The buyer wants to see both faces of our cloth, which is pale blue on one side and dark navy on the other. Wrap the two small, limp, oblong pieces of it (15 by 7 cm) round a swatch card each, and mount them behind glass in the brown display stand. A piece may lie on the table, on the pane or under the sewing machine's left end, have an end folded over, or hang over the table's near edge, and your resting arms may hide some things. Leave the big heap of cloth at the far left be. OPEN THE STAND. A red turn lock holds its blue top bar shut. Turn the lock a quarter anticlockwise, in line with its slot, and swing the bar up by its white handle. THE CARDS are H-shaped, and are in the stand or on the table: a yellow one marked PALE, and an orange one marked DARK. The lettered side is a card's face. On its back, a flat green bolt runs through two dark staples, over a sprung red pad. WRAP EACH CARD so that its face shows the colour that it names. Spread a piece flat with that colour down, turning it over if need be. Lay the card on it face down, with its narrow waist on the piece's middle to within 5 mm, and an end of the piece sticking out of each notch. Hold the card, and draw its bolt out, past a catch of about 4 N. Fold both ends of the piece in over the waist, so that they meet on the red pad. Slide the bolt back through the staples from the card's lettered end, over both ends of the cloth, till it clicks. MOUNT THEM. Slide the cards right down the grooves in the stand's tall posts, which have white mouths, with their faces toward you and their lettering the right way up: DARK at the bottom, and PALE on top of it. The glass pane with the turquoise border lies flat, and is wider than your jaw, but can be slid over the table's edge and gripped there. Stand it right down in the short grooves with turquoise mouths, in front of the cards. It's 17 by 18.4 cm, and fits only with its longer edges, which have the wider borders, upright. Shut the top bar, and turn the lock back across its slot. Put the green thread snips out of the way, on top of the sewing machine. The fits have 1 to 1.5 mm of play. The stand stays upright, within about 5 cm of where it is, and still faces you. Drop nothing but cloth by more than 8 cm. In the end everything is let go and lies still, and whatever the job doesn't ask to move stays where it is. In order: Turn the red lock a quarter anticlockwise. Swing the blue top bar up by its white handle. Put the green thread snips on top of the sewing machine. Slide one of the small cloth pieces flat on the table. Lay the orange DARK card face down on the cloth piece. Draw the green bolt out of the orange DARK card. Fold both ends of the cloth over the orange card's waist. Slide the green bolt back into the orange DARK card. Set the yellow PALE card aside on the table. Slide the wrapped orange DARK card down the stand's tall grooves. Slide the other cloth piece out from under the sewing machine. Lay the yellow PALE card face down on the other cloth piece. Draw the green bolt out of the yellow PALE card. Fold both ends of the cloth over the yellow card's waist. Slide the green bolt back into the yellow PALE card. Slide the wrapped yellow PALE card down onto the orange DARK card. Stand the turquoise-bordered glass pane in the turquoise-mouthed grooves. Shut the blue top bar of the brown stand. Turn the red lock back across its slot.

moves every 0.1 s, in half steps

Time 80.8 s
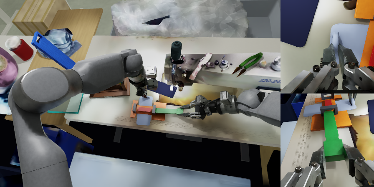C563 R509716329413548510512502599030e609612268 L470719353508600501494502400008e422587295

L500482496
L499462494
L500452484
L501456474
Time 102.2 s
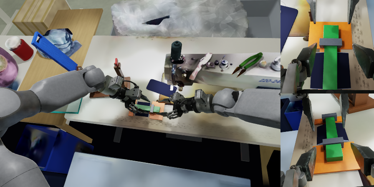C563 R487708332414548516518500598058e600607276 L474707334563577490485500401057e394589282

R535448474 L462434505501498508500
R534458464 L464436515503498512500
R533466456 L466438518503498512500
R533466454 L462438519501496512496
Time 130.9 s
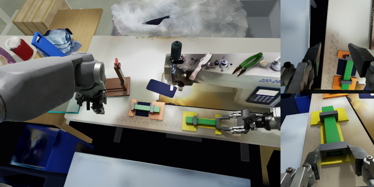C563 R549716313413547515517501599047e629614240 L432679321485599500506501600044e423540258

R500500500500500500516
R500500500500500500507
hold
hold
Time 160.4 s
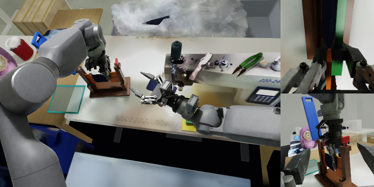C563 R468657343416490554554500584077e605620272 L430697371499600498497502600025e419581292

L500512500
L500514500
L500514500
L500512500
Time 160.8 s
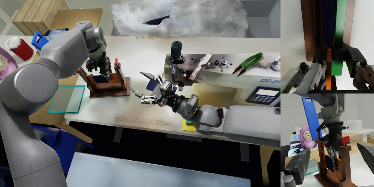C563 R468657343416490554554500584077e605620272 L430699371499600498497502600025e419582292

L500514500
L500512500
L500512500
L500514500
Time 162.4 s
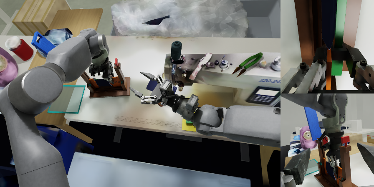C563 R468657343416490554554500584077e605620272 L430708371499600498497502600025e418588294

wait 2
R522512485500498496500 L502502500500500500507
R545526470497494492500 L500500500
R562536464495494489500
R543524477495496493500
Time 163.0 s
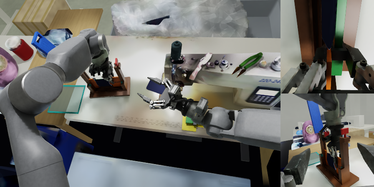C563 R476662338414495551551499586077e611618266 L430708371499600498497502600025e418588294

R541522475497496492495 L500500500500500500517
R546528466497494490495 L500498500500500500517
R560536464495494489500 L500496502502500500514
R541522475497496492500e531498460 L500496504502500500505
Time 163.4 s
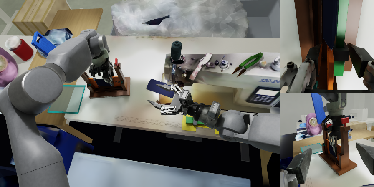C563 R484667332412502548547498588073e618616258 L430708371499600498497502600041e418587294

R541522477497496492495e529498460 L498472502
R546526466495494493495 L498448502
R560532464495494491500 L499434504
R541522477497496492500 L498458502
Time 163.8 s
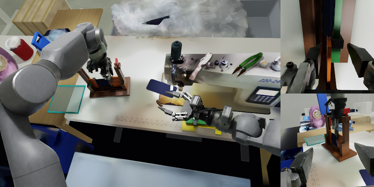C563 R493672326410508544544497590068e624614250 L430699372500600499497501600041e418583292

R542522481497496492495 L496460500
R549528472497494490495 L496452499
R565536470495494489500 L496436502
R544524482497496492500 L498458502
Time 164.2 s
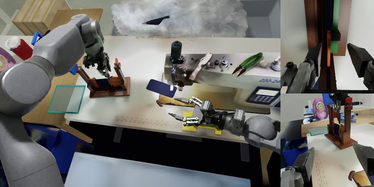C563 R502677321409514539539497592064e628613243 L430690372500600499497501600041e418578290

R545524488497498492500 L498458500
R552530481495494491500 L498450498
R568538482495494489500 L499434504
R547522492497498492500 L499458504
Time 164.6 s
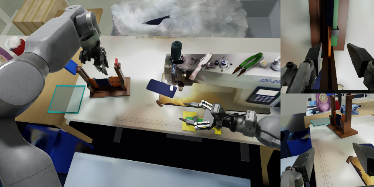C563 R512683317409521535535497594064e630611236 L430681371500600498497502600041e418574288

R548524494497498492500 L499458504
R555530487497494490500 L498450500
R571538489496494486500 L499434506
R546524494497496490500 L499454506
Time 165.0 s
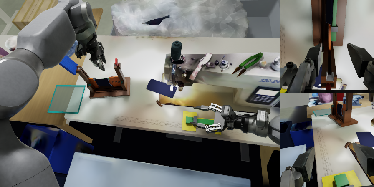C563 R522688314409527530531497595064e632610232 L430672371500600498497502600041e418570286

R546524500497498492500 L499464494
R556530495497494490500 L499462478e503464477
R572538497495494489500 L499452472e503456471
R548524500497496492500 L496468482
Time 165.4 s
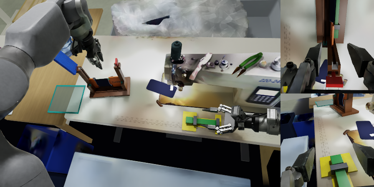C563 R532694313409534525526498597064e633610230 L430664368499600499497501600041e418563281

R549526502497498490500e503506490 L504482467
R558532497497494488500e503506490 L508490447502500500500
R573536501497494488500 L508484435
R549524502497496492500 L504490453502502500500
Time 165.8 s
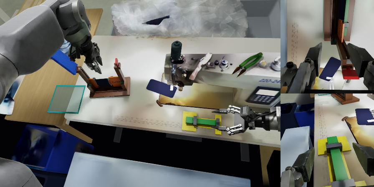C563 R543699313411541520522499598064e633611229 L431662359500600500497500600041e414556274

R549524502497496492500 L517504462510502501500e493462459
R556530495495494491500 L531516460516500500500e488458449
R570540499495494489500 L540518445516502498500
R546528498497496492500 L527514458510502499500
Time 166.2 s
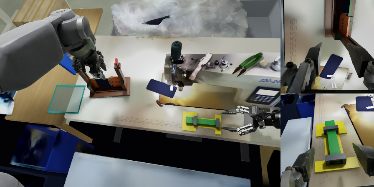C563 R553705312413546515517500598064e633611230 L436664352500599511497489599041e411549265

R520514502 L535516459514502498500
R504504498 L548520462522500497500
R502502498 L552526449520502498500
L536518461510504499500
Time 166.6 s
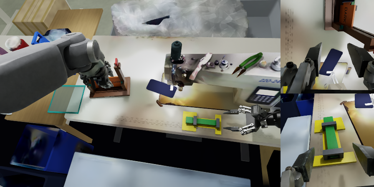C563 R555706312413547515517500599064e632611231 L444668346501597524497476597041e407547258

L529514470508502499500
L526510481512500499500
L527512474510502499500
L521510477508502499500e504490487
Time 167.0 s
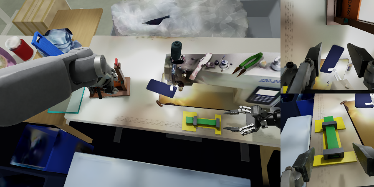C563 R555706312413547515517500599064e632611231 L448670343501595530497470595041e405546256

L518508482508500499500e511488489
L510506487506500501500
L508506487504500500500
L511504489506502499500
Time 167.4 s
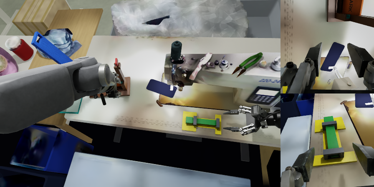C563 R555706312413547515517500599064e632611231 L451672340502594535497465594041e406545255

L513504488506502499500e511490493
L511504489e517488494
L503502496502462486500
L500500498500424468500
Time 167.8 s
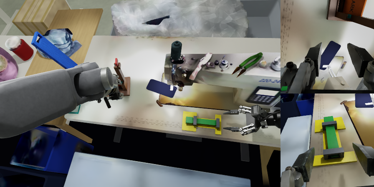C563 R555706312413547515517500599064e632611231 L452672339502593538475464590041e406544254

L503502496497414462500e488508501
L504502498497414462500e516490500
L494498503500448482500
L492498501501484496500
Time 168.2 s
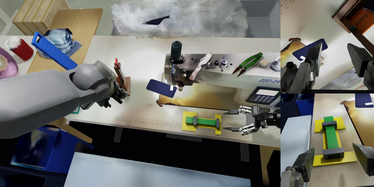C563 R555706312413547515517500599064e632611231 L454672339504593538432475569041e405545255

hold
hold
L498500500498462484500
L498500500498426468500
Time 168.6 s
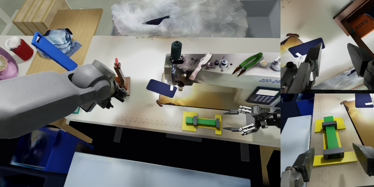C563 R555706312413547515517500599064e632611231 L454672339504593538418482554041e406545255

L498498502500414464500e518490498
L496498502498412464500e518490500
L492498501498412466500
L494498503498412466500
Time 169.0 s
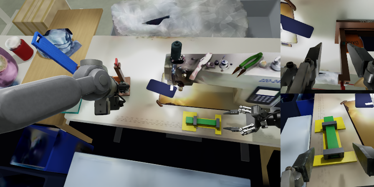C563 R555706312413547515517500599064e632611231 L453672340505592539401509491041e407544255

L496498502498414464500
L500498504500414464500e470520506
L498500502498412464500
L502502498497414462500
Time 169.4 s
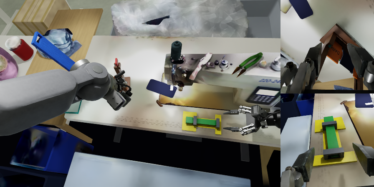C563 R555706312413547515517500599064e632611231 L452671341504591541432532434041e402548256

L500500500497414462500
L502502500497414462500
L504500501497412462500
L504500501497412462500
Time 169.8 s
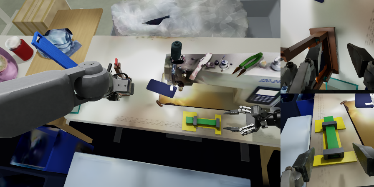C563 R555706312413547515517500599064e632611231 L451671341502591541497541409041e395553257

L504500501499414462500
L504500501499414462500e528472495
L510518517497438474500e550470516
L522538532496462482500
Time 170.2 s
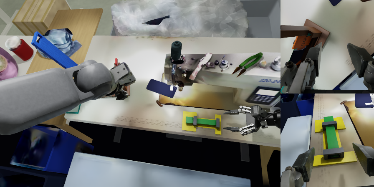C563 R555706312413547515517500599064e632611231 L454674342504591540549533420041e398553260

L531552539497476488500
L523534523497488492500e549494534
L527532525497490492500e560488531
L526538535497482490500
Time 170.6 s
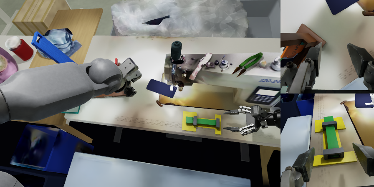C563 R555706312413547515517500599064e632611231 L460682348506592539561527426041e408554268

L533552540496478486500
L523534523497488492500e546504531
L525532525499488492500e554502528
L530538535499484490500
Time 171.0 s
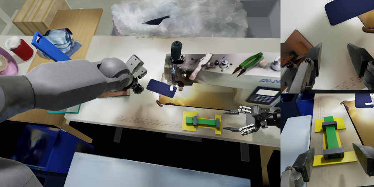C563 R555706312413547515517500599064e632611231 L466690353509592538571521433041e416557276

L535552538496480486500
L525534523497488490500
L525532525497488492500
L536540532497482488500e526538535
